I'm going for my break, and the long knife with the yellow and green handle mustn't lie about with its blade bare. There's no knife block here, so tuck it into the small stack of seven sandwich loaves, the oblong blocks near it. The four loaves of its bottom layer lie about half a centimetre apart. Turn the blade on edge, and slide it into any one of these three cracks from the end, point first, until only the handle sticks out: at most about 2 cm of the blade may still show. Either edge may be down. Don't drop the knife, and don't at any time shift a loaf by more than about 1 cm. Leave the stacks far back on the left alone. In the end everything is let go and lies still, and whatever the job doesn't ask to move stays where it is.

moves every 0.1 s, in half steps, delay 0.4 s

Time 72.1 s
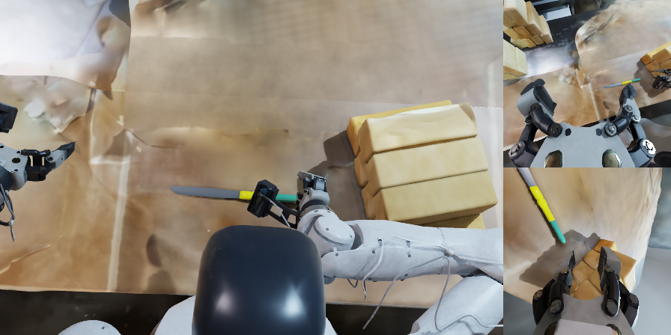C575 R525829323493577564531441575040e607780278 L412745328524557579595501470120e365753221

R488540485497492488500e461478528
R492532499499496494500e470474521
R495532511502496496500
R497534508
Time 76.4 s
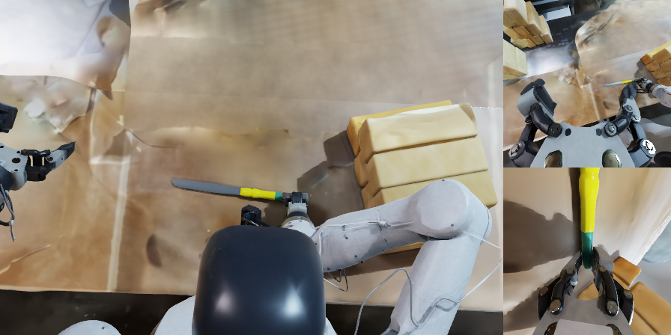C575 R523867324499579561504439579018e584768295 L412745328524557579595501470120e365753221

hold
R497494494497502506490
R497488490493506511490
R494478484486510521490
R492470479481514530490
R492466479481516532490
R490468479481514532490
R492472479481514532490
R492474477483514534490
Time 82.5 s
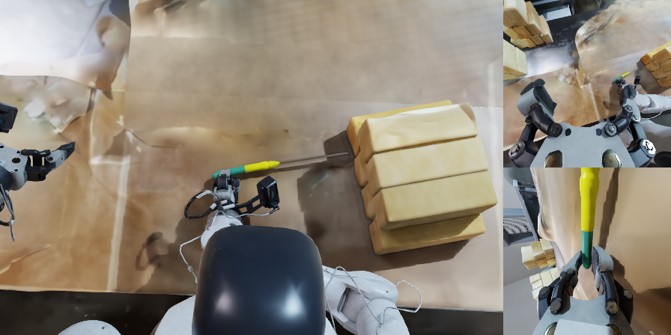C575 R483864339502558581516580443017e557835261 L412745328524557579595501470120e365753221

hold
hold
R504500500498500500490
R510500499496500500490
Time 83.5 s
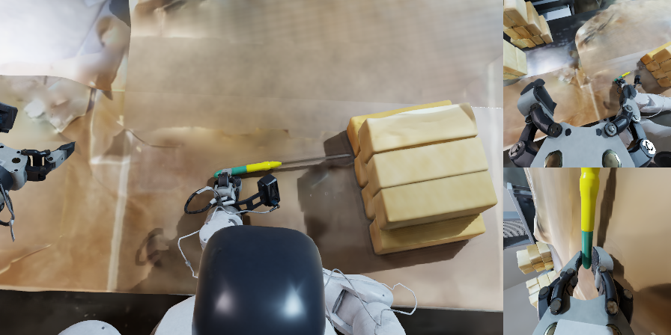C575 R485865340504561579517578439017e554836259 L412745328524557579595501470120e365753221

R508502499e494510475
R506502499e489510469
R510504497
R510502499
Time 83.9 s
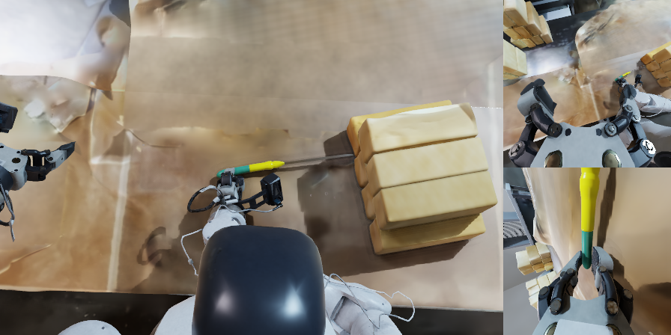C575 R486865340504562578516577438017e553838255 L412745328524557579595501470120e365753221

R508502499
R512502501
R500500500
R500500500
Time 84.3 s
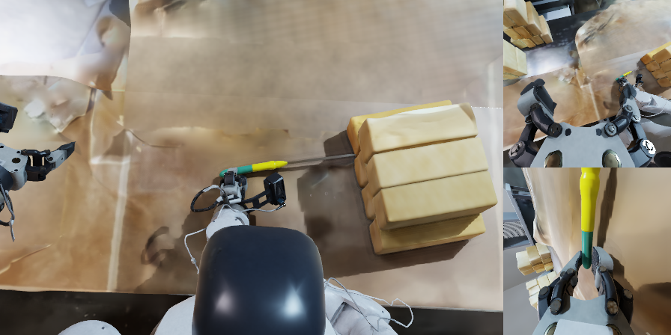C575 R488865340504562578516577438018e553839251 L412745328524557579595501470120e365753221

hold
hold
hold
R498502496
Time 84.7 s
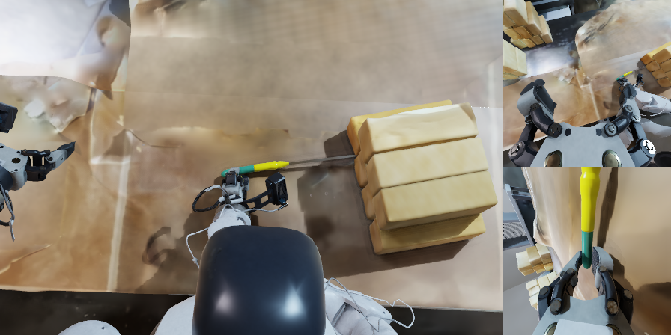C575 R488865340504562578516577438017e553839251 L412745328524557579595501470120e365753221

R493504493500498500490
R493504493
R496502496
Re495504486
Re495504486
R500504496
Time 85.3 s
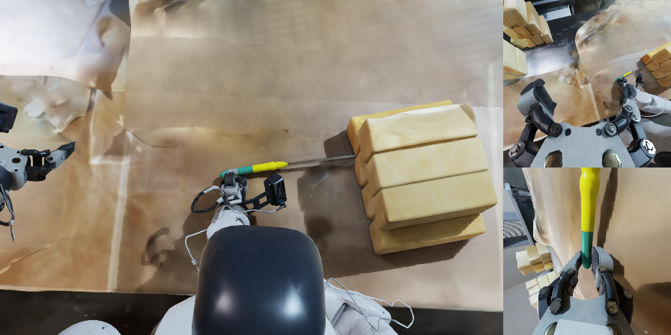C575 R488865339504562578517577438017e553839251 L412745328524557579595501470120e365753221

hold
hold
hold
hold
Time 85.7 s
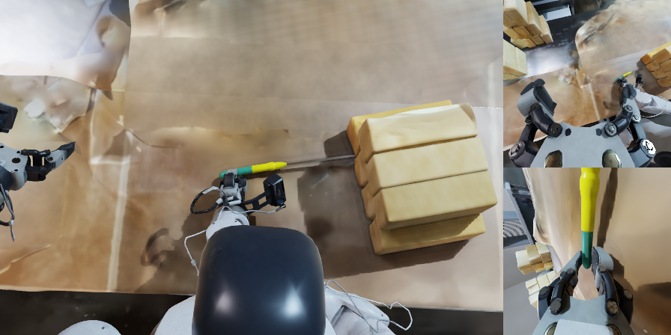C575 R487865339504562578517577438017e552840249 L412745328524557579595501470120e365753221

R504500500
R508500501
R512500501
R512500501
R510502501
R510502501e500504484
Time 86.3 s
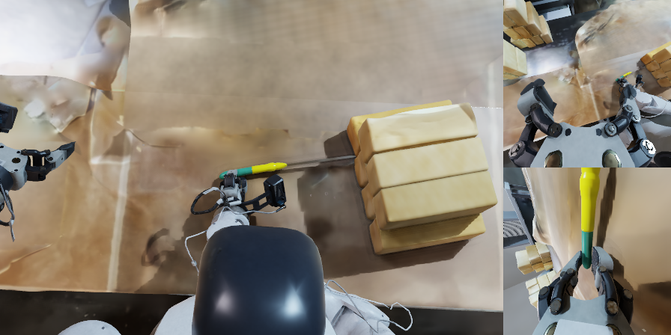C575 R488865339503562578517577438017e553840249 L412745328524557579595501470120e365753221

R510502501e500506480
R510502499
R510500499
R512500501
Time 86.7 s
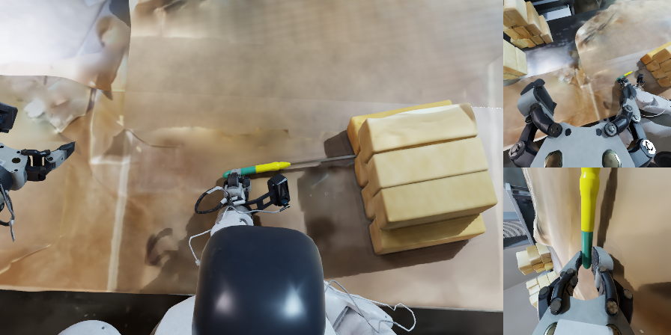C575 R490865339504562578517577438017e554840249 L412745328524557579595501470120e365753221

R512502501
R512502501498498502490
R512502501
R514502501
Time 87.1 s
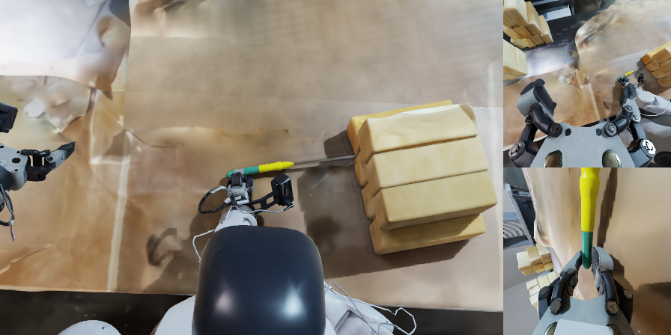C575 R492865339503562578517577438017e555841247 L412745328524557579595501470120e365753221

R512502499
R512502499
R512502501
R512502501
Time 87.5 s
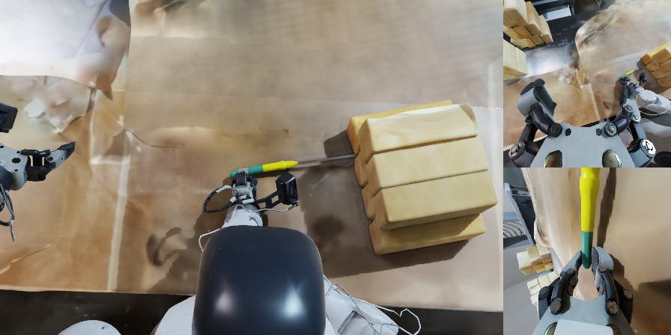C575 R494865340502562578517577438017e557841246 L412745328524557579595501470120e365753221

R512502499
R510502499
R510502499
R512500501
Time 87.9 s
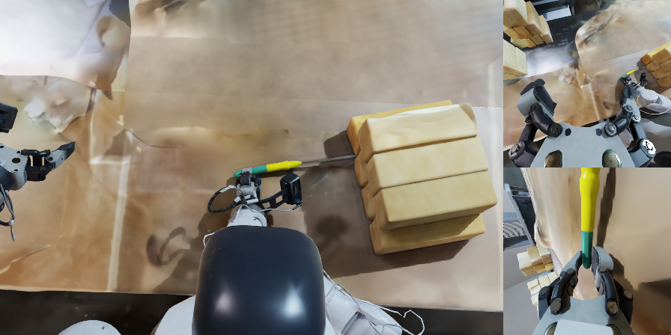C575 R496865340502562578517577438017e559841246 L412745328524557579595501470120e365753221

R508500499
R508502499
R510502499
R512502501500498500490
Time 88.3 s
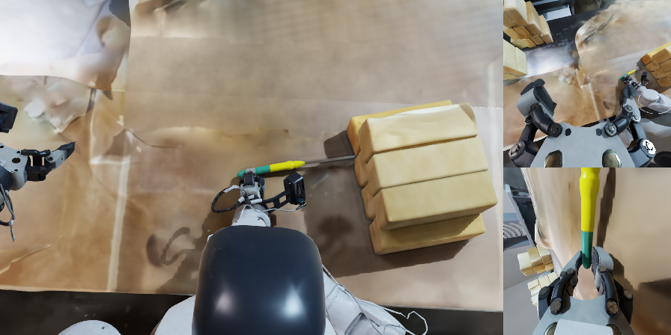C575 R498865340502562578517577438017e560841245 L412745328524557579595501470120e365753221

R512502501
R514502501
R512500501
R512500499
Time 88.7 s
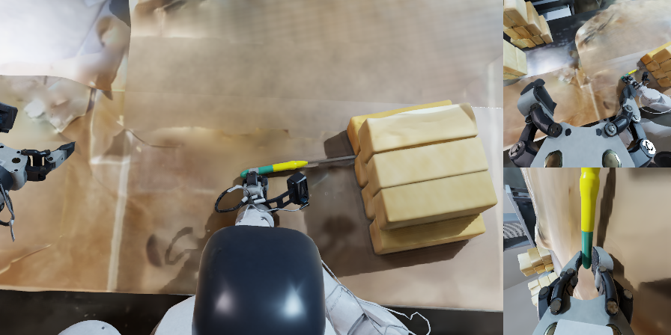C575 R500865340502562578517577438017e562841245 L412745328524557579595501470120e365753221

R512502499
R512502501
R508502501
R508502499
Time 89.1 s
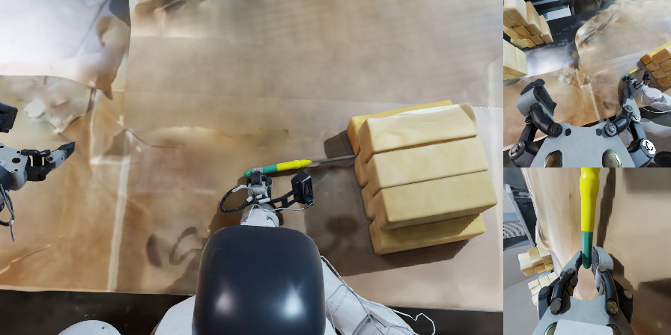C575 R502865340502562578517577438017e564841245 L412745328524557579595501470120e365753221

R510502499e519496506
R512502501e521494508
R512498503502498500490
R510498501
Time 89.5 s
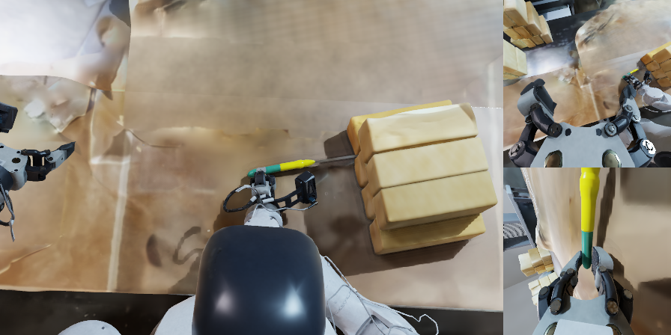C575 R504865340502562578517577438017e566840244 L412745328524557579595501470120e365753221

R512498501
R510500501
R512500501
R512502501
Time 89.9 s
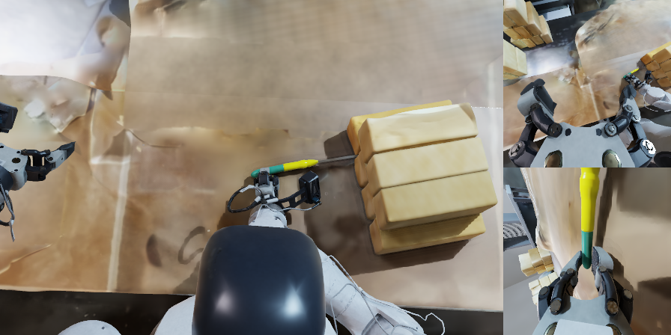C575 R506865340501562578517577439017e569840245 L412745328524557579595501470120e365753221

R508502501
R508502499
R510500499e517494508
R512500501e519492510
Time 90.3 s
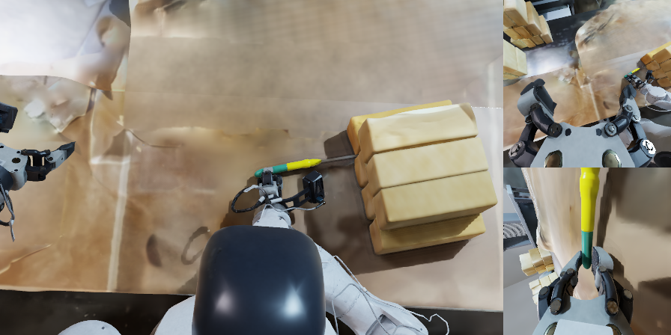C575 R508865340501562578517577439017e571839245 L412745328524557579595501470120e365753221

R513498505
R512498503
R512500503
R512500503
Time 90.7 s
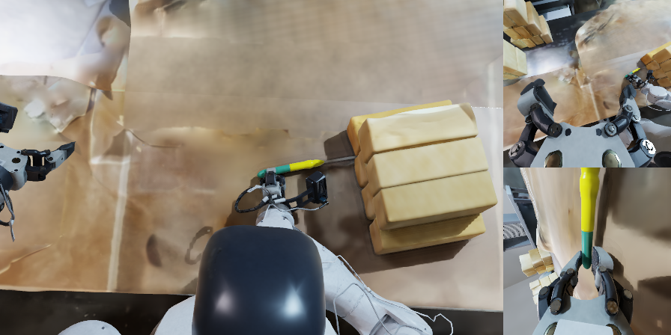C575 R510865340500562578517577438017e574839245 L412745328524557579595501470120e365753221

R510500503
R508500501
R508500501
R510502501e517492508
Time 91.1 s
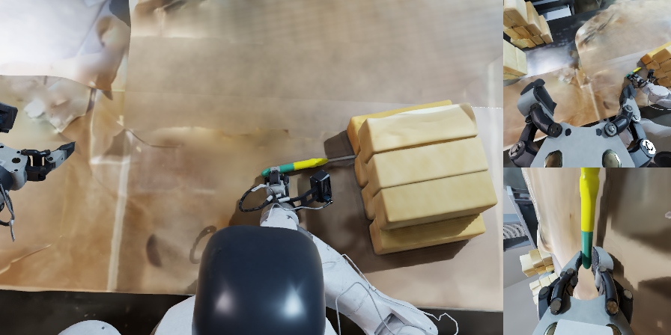C575 R512865341501562578518577439017e576838246 L412745328524557579595501470120e365753221

R512502501498498500490e519492508
R512498503
R512498503
R512500503
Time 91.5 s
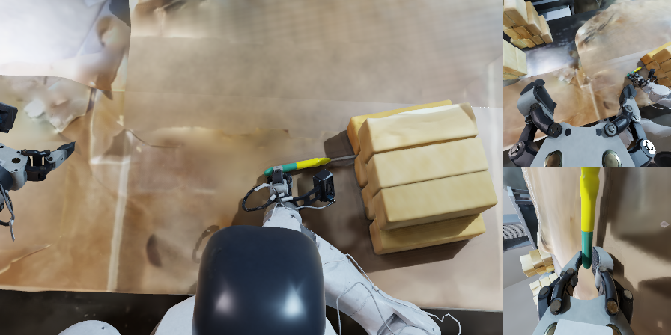C575 R514865341500562578517577439017e578837246 L412745328524557579595501470120e365753221

R512500503
R512500503
R512500503
R508502501
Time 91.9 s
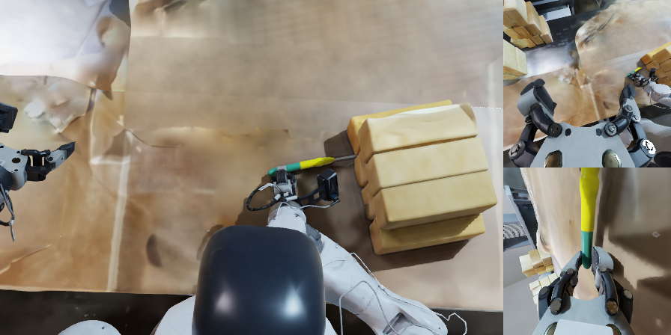C575 R516865341500563578518577438017e580836246 L412745328524557579595501470120e365753221

R508502501e515492507
R510502501e517490508
R512498503
R510498503
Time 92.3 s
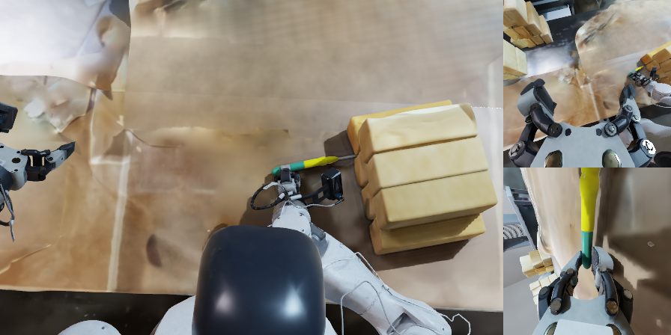C575 R518865342500563578518577438017e582836246 L412745328524557579595501470120e365753221

R510500503
R512500503
R512500503
R512500503
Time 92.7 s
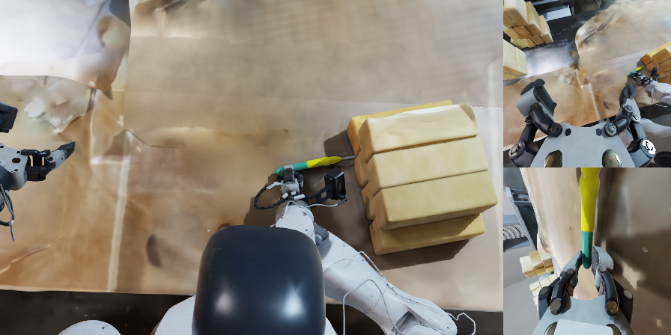C575 R520866342500563578518577438017e585834247 L412745328524557579595501470120e365753221

R512500501
R510500501
R510502501
R512502501e517490504
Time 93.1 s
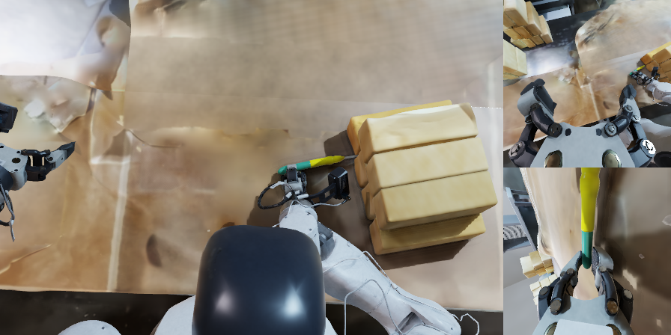C575 R522866342500563578518577438017e586834246 L412745328524557579595501470120e365753221

R512502501e517490504
R512498503
R510498503
R512498503
